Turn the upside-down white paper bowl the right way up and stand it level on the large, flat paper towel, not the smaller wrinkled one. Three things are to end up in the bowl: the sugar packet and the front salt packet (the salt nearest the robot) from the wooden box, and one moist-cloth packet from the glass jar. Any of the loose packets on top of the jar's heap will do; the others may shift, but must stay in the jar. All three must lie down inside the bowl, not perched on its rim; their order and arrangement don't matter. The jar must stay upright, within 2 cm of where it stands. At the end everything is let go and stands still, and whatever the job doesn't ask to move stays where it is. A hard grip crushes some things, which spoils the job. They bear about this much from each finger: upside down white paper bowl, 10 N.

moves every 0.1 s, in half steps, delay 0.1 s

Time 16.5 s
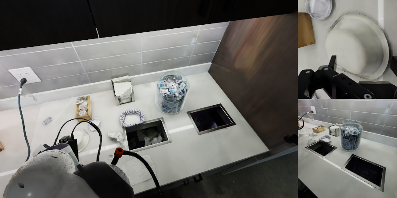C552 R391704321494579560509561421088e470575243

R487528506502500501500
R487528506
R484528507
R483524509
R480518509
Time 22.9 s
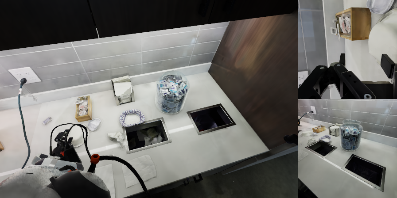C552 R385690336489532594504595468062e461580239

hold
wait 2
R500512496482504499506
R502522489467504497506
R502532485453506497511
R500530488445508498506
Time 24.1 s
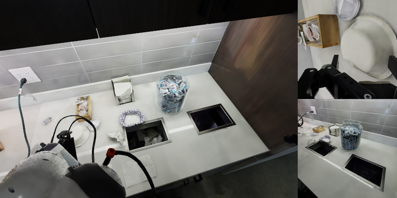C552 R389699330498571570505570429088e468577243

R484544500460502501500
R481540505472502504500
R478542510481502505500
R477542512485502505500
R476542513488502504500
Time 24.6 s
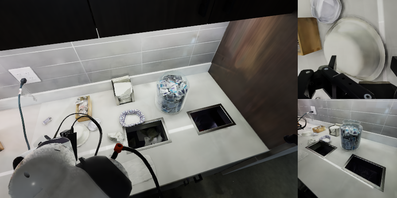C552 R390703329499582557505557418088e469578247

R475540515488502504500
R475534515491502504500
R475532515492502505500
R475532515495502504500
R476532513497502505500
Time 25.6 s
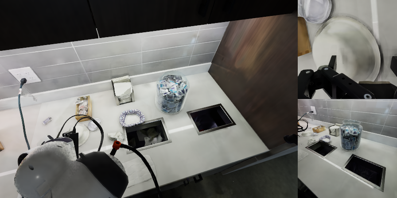C552 R389709329500584554506553416088e466581250

R479514515499502506500
R482514515499502506500
R487512511
R493508508
R500500500500500500500
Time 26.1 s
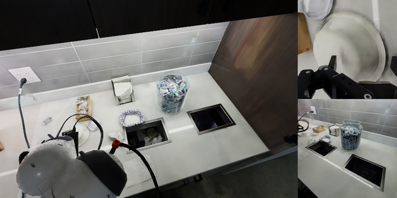C552 R387710331498585553505553416088e466582251

R500500500
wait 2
R504500498
R500502500500504500500
R496502502497506501500
R494504510497506501500
R491504515498506499500
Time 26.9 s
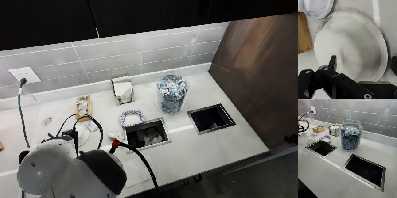C552 R386710332498585553503553415088e465583252

R490504520
R492504521
R494502522502502497500
R497500521
R497496517512500496500
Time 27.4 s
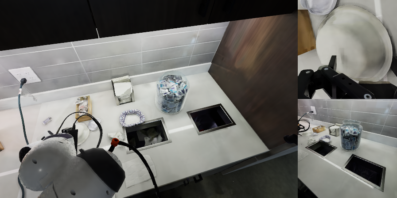C552 R384709335497584553501553416088e464584253

R499490513519500495500
R500478512530500497500
R500468507537502497500
R501458505539502498500
R504452505538504499500
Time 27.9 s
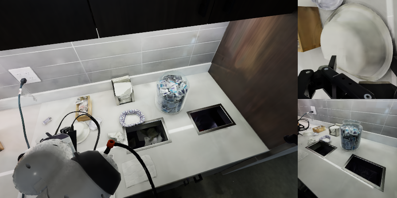C552 R383707337497576565503565424088e461585250

R508446507538502499500
R511440509537502501500
R514434508537500501500
R515430507537498501500
R517430506538498502500
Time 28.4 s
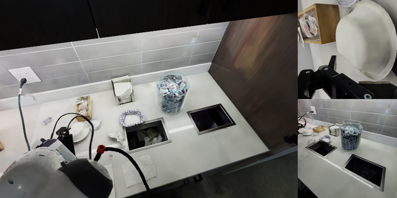C552 R381701340497561579503579439088e459584246

R520430502538496502500
R520444498528498503500
R520458493518498501500
R521468492511500502500
R521470492508500502500
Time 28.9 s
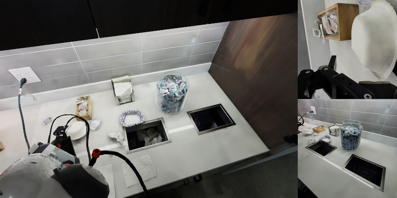C552 R381696341495550587504587450088e459583243

R520472491506500501500
R518474490506500501500
R515478490
R512484491
R508492495
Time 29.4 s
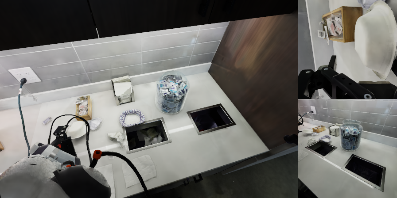C552 R383692340495547588503588453088e460582242

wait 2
R496504502
R495504504
R495504504
R495504504
R495504504
R495504504
R495504504
R495504504
R495498509513498501483
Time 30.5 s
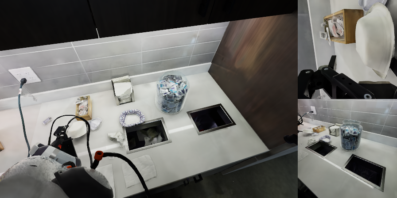C552 R384692340495547588503588453088e461581241

R495492513527496502483
R495488520535494504472
R497486521537494504481
R501480529537494504478
R503472534537494504487
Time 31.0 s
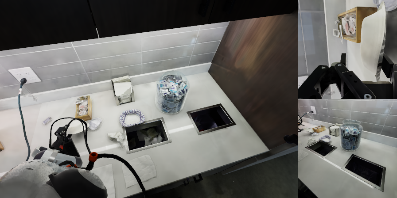C552 R383689344491528596503596472057e458583241

R506470536533496503482
R506472536528498503490
R504474535524500503487
R501474538521500503493
R498482527515500502494
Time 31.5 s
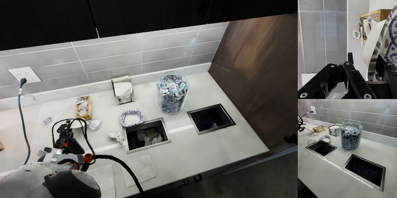C552 R384683351489509599501600491033e454586241

R496492519508500502500
R495498509
R495500504
R496500502
hold
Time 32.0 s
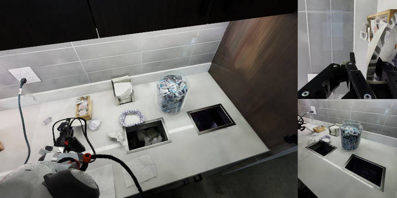C552 R384682353489506599500600494033e453587241

hold
hold
hold
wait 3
R502494501504500500495
R502486501509500501495
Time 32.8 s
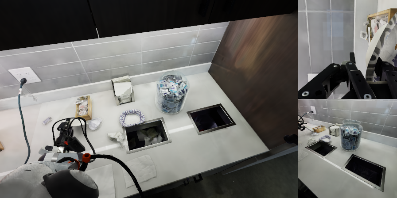C552 R384682353489505599500600495032e453588241

R503478499510500499491
R502476497509500501495
R503472488505498499500
R505470484503496499500
R509474454500490500500
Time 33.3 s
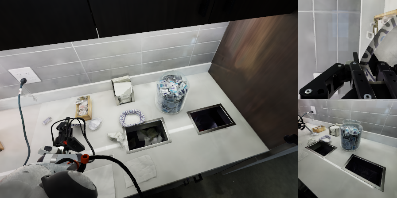C552 R383678353489500599500600500022e453587240

R515476428500486500500
R522480429498488499500
R526484413498488499500
R530484404496486500500
R528486414496488500500
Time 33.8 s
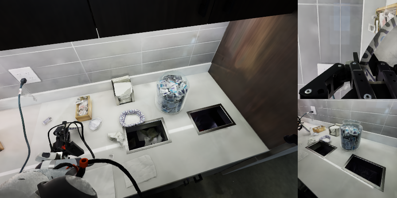C552 R382677343482499598500600501022e455583237

R529486405496486500500
R529484401498484499500
R528484414498486499500
R530486411498486499500
R528484414497486501500
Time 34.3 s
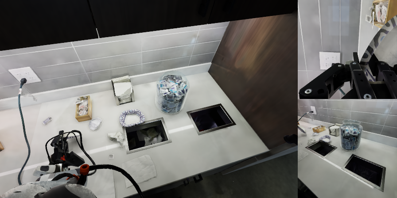C552 R384677329474500597501600500022e460578232

R527484416497488501500
R525484436497490501500
R525484443498492499500
R524484452498492499500
R523484453498492499500
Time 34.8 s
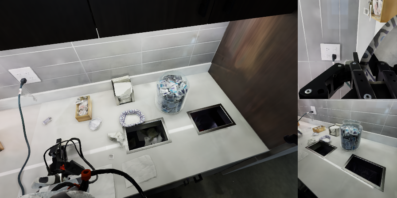C552 R385677319469501595501600499022e464575230

R521486457500492500500
R521484461500494500500
R520486463
R519486465500494500500
R519486465
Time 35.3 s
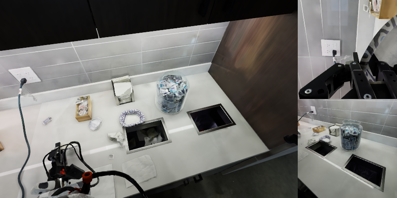C552 R385677314466501594501600499022e466574228

R520486467
R518486474
R519486481
R518488485
R517488487
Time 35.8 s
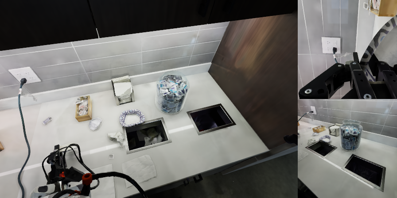C552 R386677311465501594501600499022e468573228

R516488489
R512490491
R508494498
R503498502
R500502504
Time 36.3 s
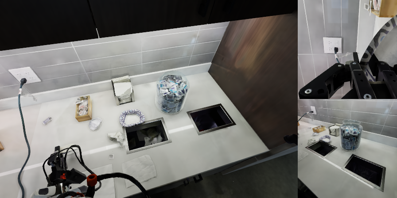C552 R388675309464501593500600498022e470571227

R497504505
R496504502
R495504501
R495504501
R495504501
R496504502
R496504502
R496504502
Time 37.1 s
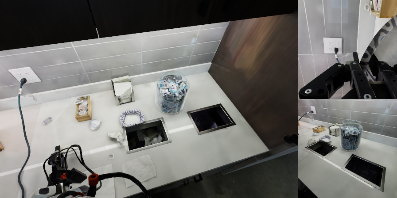C552 R388675310464501593500600499022e471571227

R495512504485500493500
R496518507469500489500
R498522508456500483500
R502514508450500482500
R505506515448502483509
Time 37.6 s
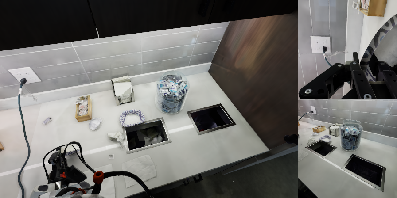C552 R387680311463519591509598483022e474570229

R509504517446504484509
R502502527446504484507
R497502533449504484500
R491504539449504484500
R485506540448504485500
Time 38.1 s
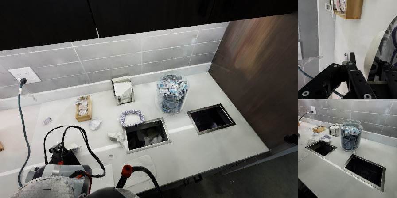C552 R388682316469550581520587454032e481567232

R480510537448502485500
R475516534448500485500
R472520535448500485500
R470522531452500487500
R472518523463498492500
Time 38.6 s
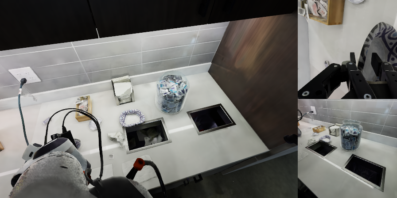C552 R388683323479576561528565429032e481569237

R469520524461498491506
R470522526458498489506
R471528536454500487505
R471532545454500487500
R468538549454500487500
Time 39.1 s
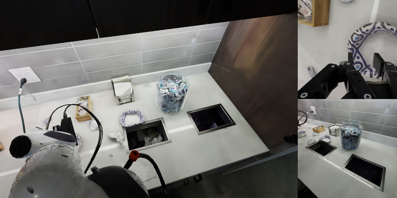C552 R386687329486591540533542416038e477572243

R466542549455502485500
R461546549461502488505
R456546546467502492505
R453550544471502494500
R455550540473502495500
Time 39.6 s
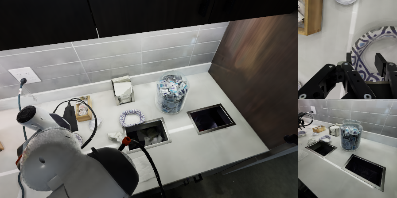C552 R385694338494598520536521409043e470581254

R455550540474502496500
R454546538477502496500
R459534526480502498500
R462530521484502500500
R463526515487502502500
